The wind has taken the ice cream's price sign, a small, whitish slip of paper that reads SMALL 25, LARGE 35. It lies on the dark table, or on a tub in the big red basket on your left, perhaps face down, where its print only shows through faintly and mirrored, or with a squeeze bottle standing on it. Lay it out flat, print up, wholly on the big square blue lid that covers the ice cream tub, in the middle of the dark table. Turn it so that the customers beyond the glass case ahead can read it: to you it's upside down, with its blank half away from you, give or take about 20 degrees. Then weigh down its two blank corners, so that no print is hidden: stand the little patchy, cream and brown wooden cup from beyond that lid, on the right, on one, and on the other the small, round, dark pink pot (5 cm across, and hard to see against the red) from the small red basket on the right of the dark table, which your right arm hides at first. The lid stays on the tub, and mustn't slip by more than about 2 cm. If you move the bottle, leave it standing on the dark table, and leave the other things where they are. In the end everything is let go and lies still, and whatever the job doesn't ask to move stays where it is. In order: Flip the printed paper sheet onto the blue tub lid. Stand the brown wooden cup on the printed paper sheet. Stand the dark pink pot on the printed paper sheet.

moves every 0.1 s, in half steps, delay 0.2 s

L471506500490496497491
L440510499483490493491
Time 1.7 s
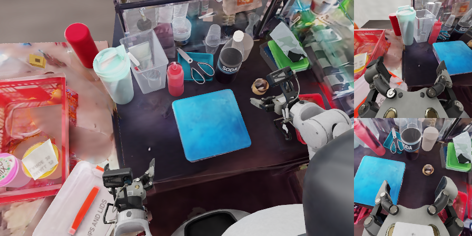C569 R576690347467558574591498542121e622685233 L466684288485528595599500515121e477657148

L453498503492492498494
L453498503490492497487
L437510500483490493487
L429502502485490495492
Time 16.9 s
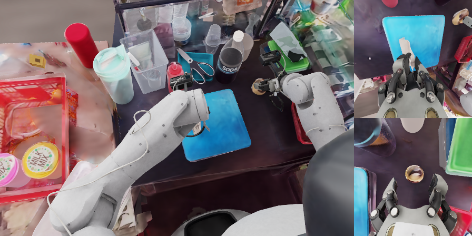C569 R588720373480581555593499536087e621680263 L520698328519593531595475517008e453643250

L546542507
L541536502
L535532502
L534530506
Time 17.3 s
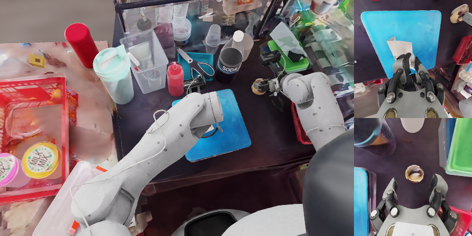C569 R588720373480581555593499536087e621680263 L530705329519593531595475517008e462648253

L535530500
L527522502e530524496
L520518502e529524494
L521518498
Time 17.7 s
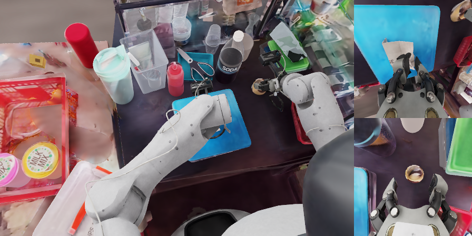C569 R588720373480581555593499536087e621680263 L535710330519593531595475517008e468650254

L517514499
L516512501
L515512500
Re510496503 L515512500
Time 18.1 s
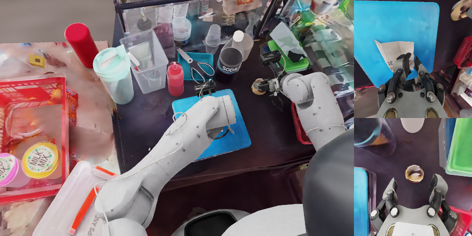C569 R588720373480581555593499536087e621680263 L539713330519593530595475517008e472653253

Re510496503 L515512500
L511508499
L505506497e510512493
L502504499e509512492
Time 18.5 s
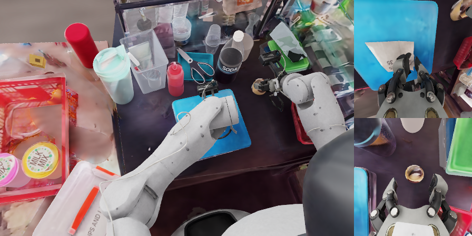C569 R588720373480581555593499536087e622679263 L541714331519593530595475518008e474654253

L505504497
L504502499
hold
hold
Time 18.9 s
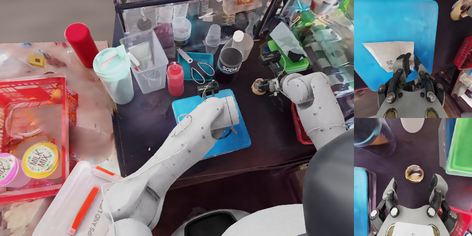C569 R588720373480581555593499536087e622679263 L541715331519593531595475517008e475655253

hold
hold
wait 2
R501522504 L500500500500500500520
R500542508 L500500500500500500520
